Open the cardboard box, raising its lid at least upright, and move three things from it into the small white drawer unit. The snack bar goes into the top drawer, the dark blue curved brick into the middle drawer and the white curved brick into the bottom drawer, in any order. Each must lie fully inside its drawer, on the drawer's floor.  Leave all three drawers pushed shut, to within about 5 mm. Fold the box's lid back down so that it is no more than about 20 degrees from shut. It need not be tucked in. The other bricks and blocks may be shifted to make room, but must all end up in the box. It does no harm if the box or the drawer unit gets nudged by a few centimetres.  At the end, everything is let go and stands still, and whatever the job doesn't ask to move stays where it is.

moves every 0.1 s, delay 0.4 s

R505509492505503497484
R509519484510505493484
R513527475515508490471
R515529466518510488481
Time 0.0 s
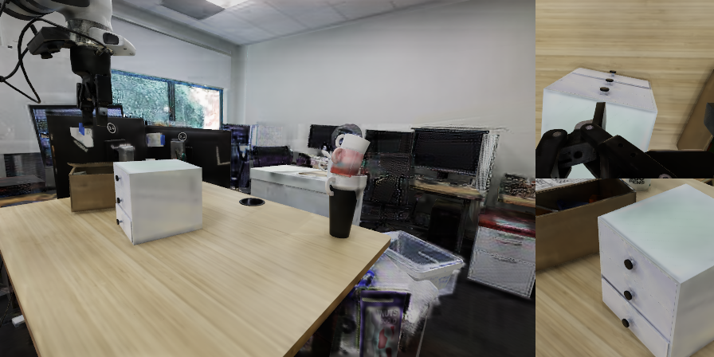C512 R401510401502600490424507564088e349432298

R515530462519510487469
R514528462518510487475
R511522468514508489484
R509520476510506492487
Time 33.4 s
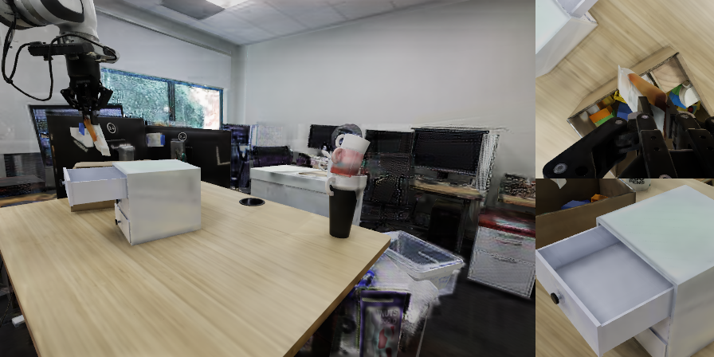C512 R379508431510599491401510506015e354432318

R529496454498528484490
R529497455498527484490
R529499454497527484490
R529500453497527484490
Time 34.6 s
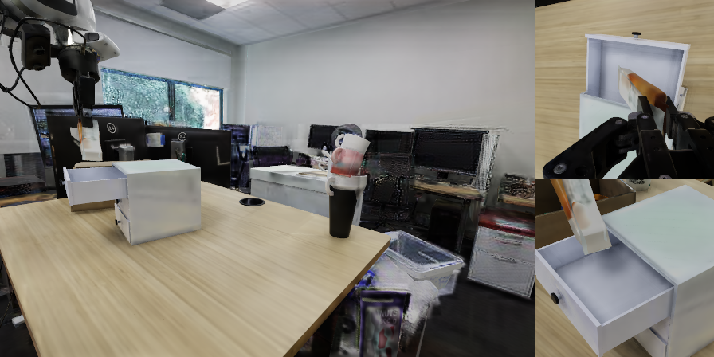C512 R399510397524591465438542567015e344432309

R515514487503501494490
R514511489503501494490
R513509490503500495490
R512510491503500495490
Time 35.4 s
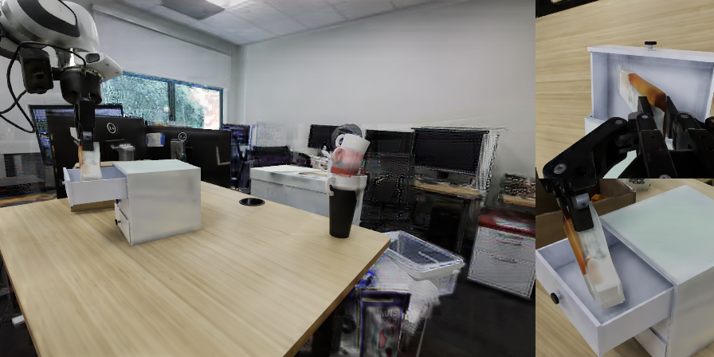C512 R403522391524590464441543568015e342433307

R512506493503500495490
R511504494503501495490
R511502494503501495490
R510501495503500495490
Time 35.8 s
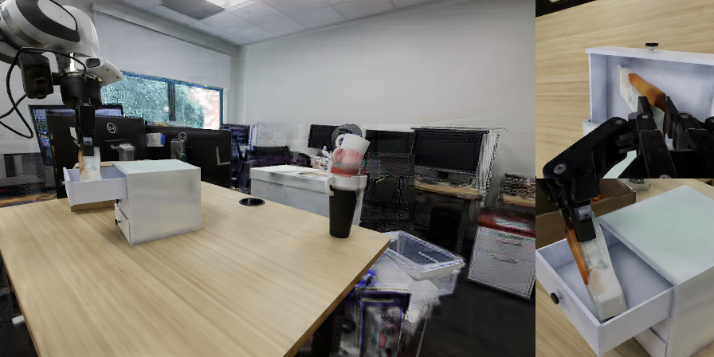C512 R404524389524590464441544568015e342433307

R510501495502500495490
R510501495502500495490
R508501494502500496490
R505500496502500497490
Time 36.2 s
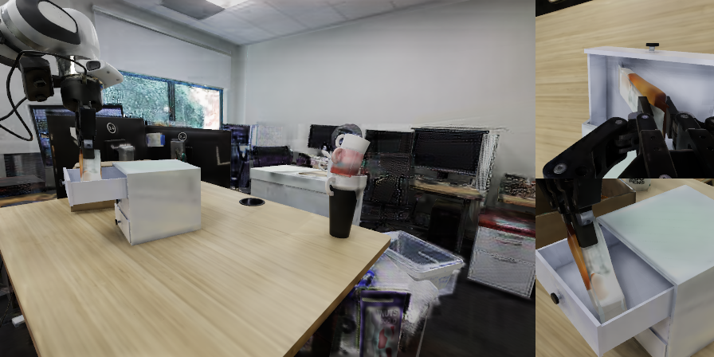C512 R404525389524590464441543568015e342433307

R502500497
hold
hold
R498500502
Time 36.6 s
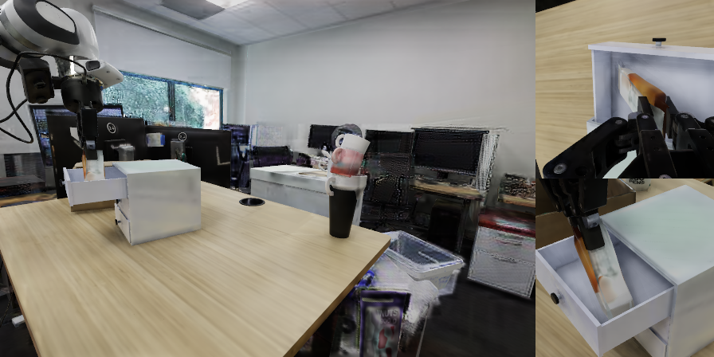C512 R407526388527590465443544569015e341433306

R498501502
R498501502
R499501502
R499501502
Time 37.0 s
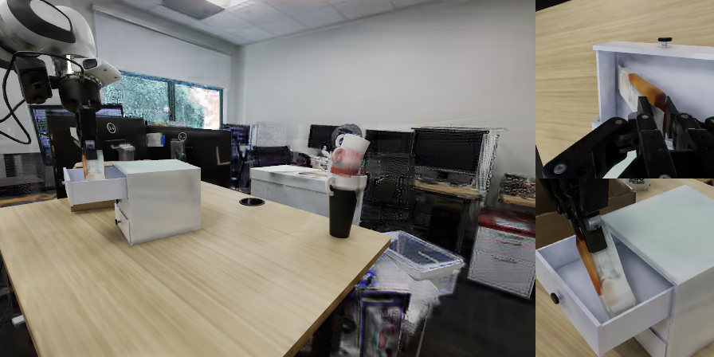C512 R407525387529590466443544569015e339433305

hold
hold
hold
R497506505499501501520
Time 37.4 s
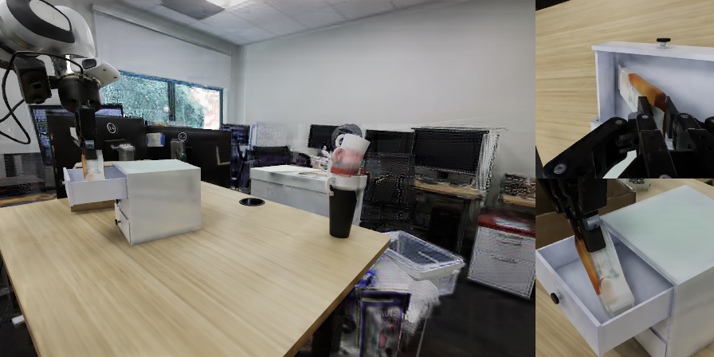C512 R406525388529590466443544569015e340433305

R494512508499500501520
R489509515499500500520
R485505521500500500512
R483491516505500500500
R483479510510499500500
R484472495517499501500
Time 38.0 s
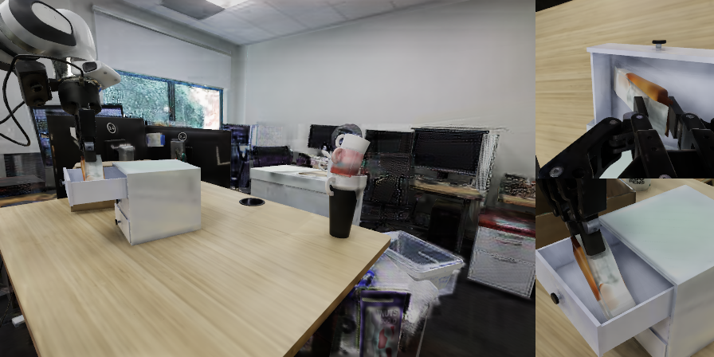C512 R405528388528590466443544569032e341433305

R485469481523499501500
R488477477519498501500
R491486478513498500500
R493495485507498500500
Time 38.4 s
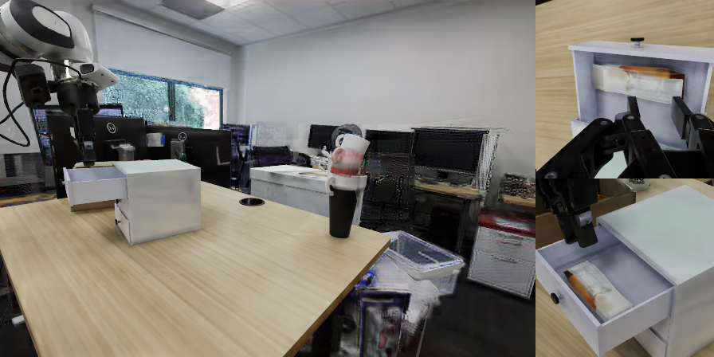C512 R402525393528591471443540572035e340434303

R494502492504498501500
R496504497502498502500
R496504499501498503500
R498502499501498502500
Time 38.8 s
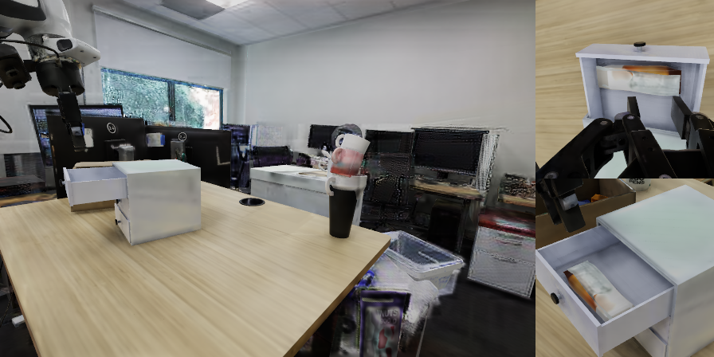C512 R400519389529594484444530577035e332437292

hold
R501498498
R501498498
R501498499
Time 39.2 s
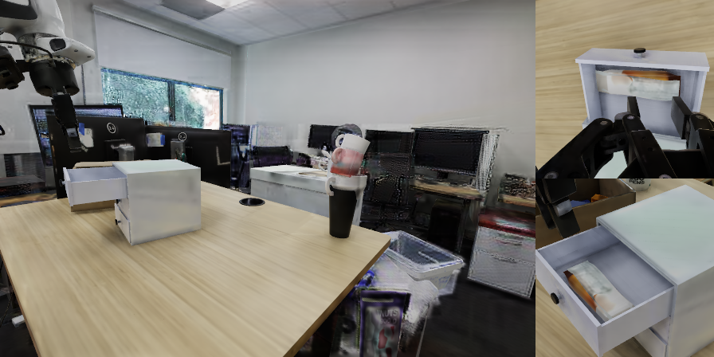C512 R399520388528595486443528577035e330438289

hold
hold
hold
hold
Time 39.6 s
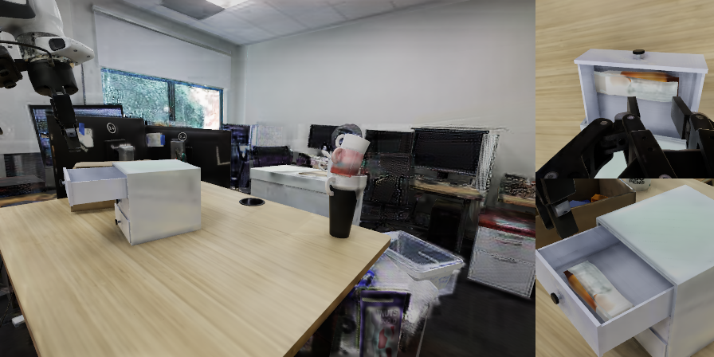C512 R398519388528595488442527577035e329439288

hold
R492504488505499504500
R485507476511498507500
R486506474511498507500
R482508467515497507500
R478512464517496508500
R480513469515496507500
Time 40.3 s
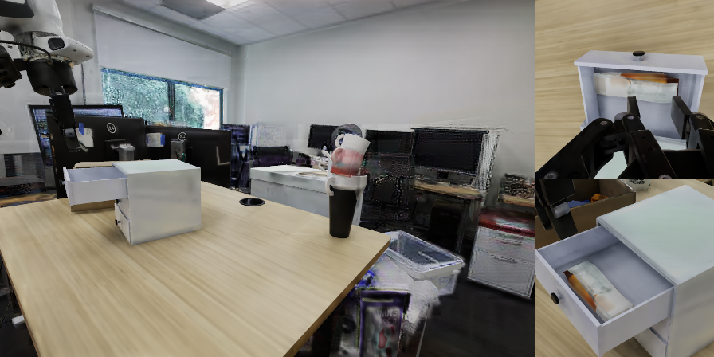C512 R397521386525596490441523577035e327441285

R486525477512497505500
R492535486509497503500
R496542492506498502500
R508536504505498501500
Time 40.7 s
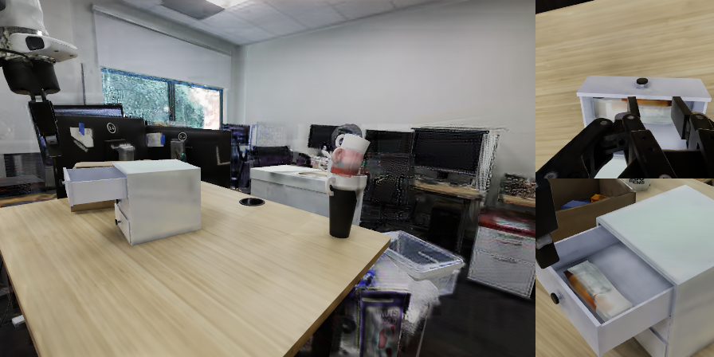C512 R393523377517599502439509579035e323447273

R518527515505498500500
R526515525505499499500
R531509531504499499500
R535506532502499498500
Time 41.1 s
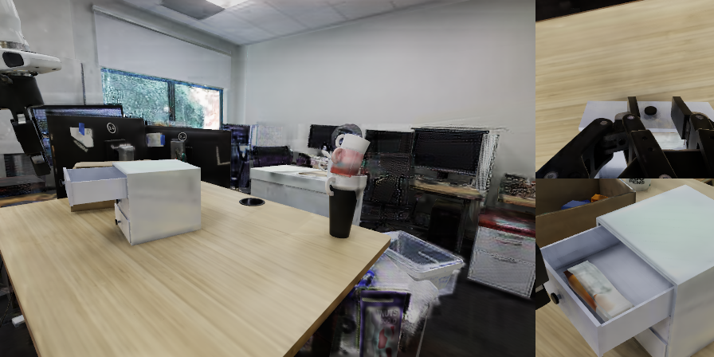C512 R393532373516598509438503578035e321453265

R536504532501499498500
R529502527
R526501524499500499500
R523501522
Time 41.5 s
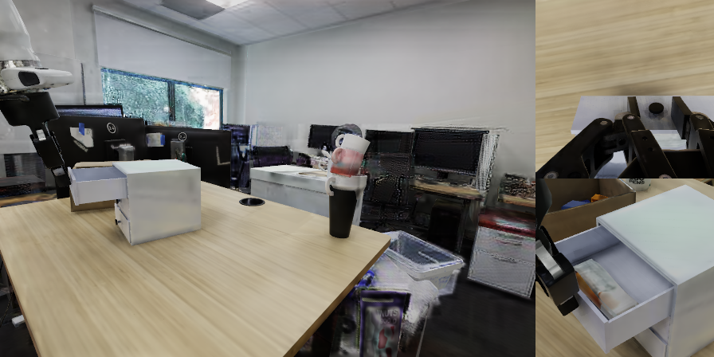C512 R401537380520596517437499578035e324448271

R521500520499499499500
R519500518
R515500515
R513500513
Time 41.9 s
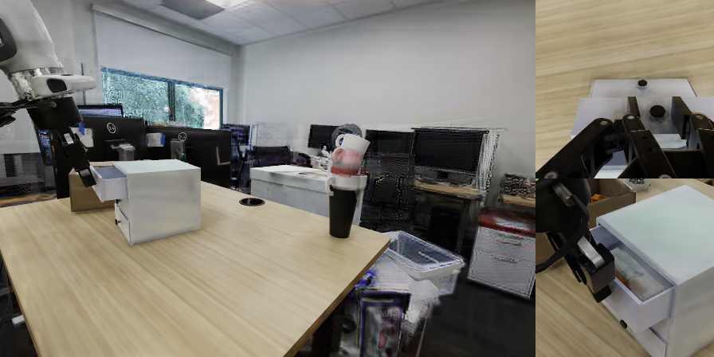C512 R408537386522596519437499578035e328442280

R512500512
R512500511
R513500511
R513500512
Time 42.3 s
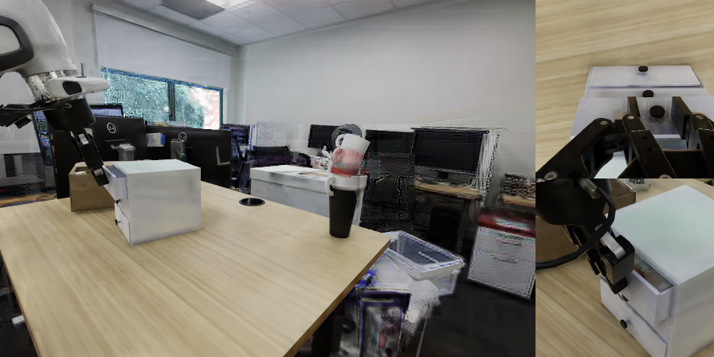C512 R412537389522596519437499578035e331439285

R511500510
R509500508
R507500506
R505500505
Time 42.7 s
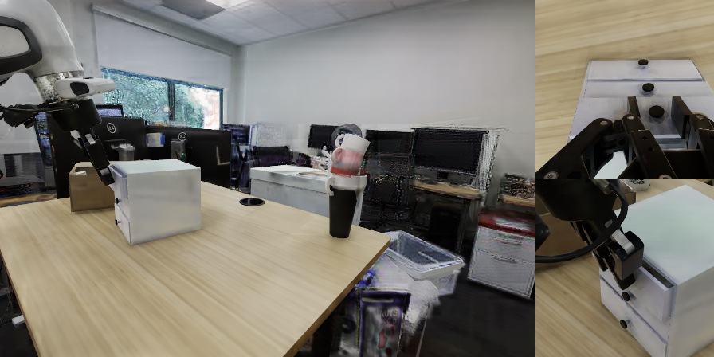C512 R414537391522596519437499578035e333437287

R505500505
R504500504
R502500504
R500501503
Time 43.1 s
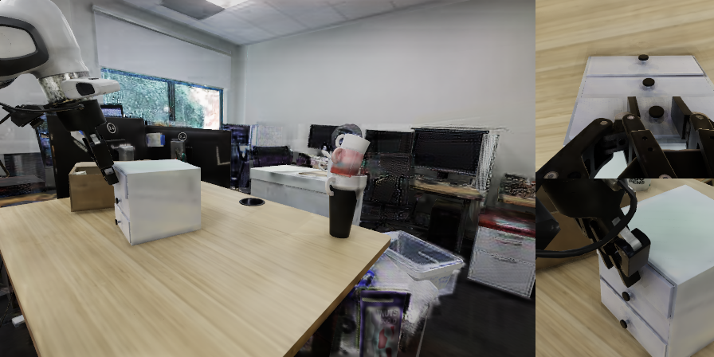C512 R415537392522596519437499578035e334437289

R498500502
R497500501
R496499501
R497499500
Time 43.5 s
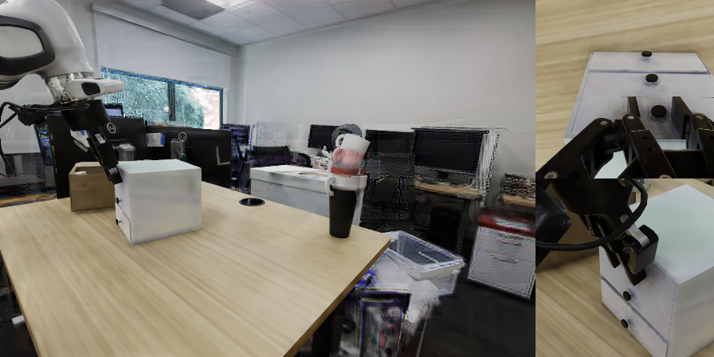C512 R417537392522596518436501577035e336436290

R497499500
R498500499
R499500498
R499500498
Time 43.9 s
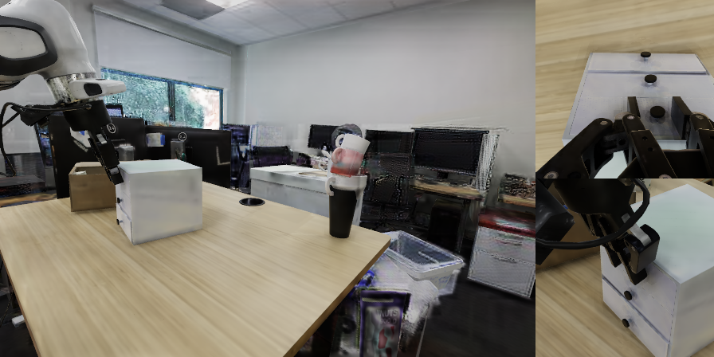C512 R416537393522596518436500577035e337435291

R499500497
R498511497503500496500
R498520496505500494500
R497526495506500492500
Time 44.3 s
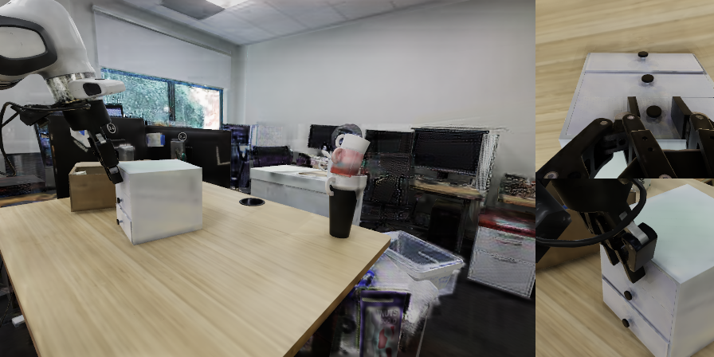C512 R416537394522596518436500577035e337435291

R496522495505500493500
R497519496503500495500
R499516497502500497500
R501515498
R502515499
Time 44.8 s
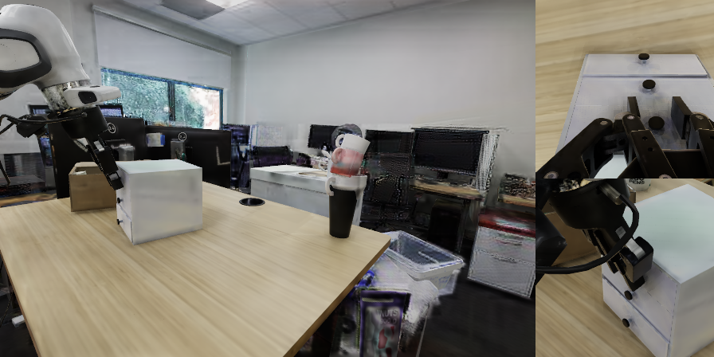C512 R416542393526594522437499577035e337435291

R502515500
R503515500
R503515500
R504513499
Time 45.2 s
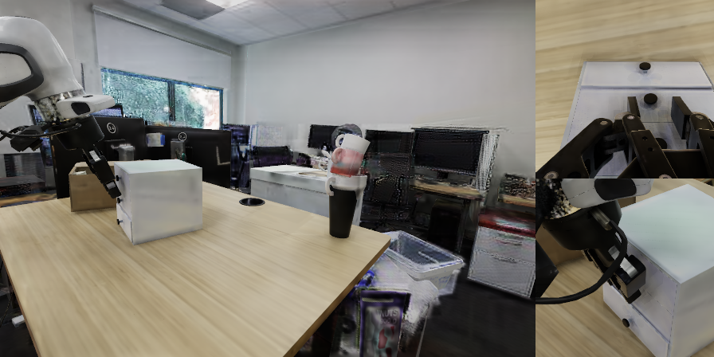C512 R415546393527593524436499577035e337435291

R504510499
R504507498
R505505498
R505504497
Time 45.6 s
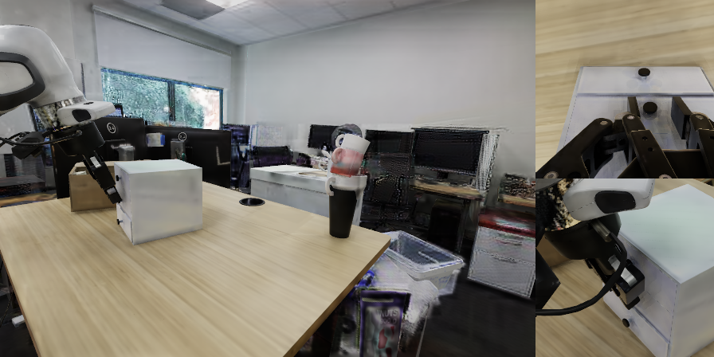C512 R415549393527593524436499577035e339434293

R505504497
R504504497
R502503498
hold
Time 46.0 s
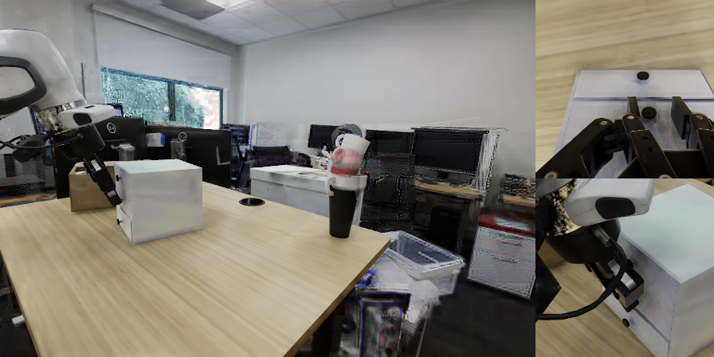C512 R415550394527593524436499577035e340434295

hold
hold
hold
R500499500500500500465
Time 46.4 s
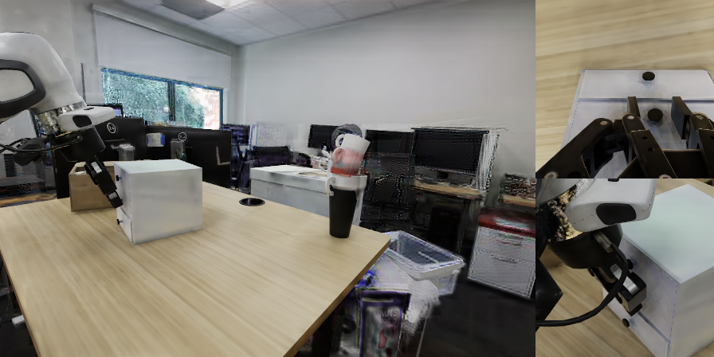C512 R416551393529593524437500577035e339434296

R500499500500500500465
R500499500500500500468
R500499500500500500477
R500499500500500500486
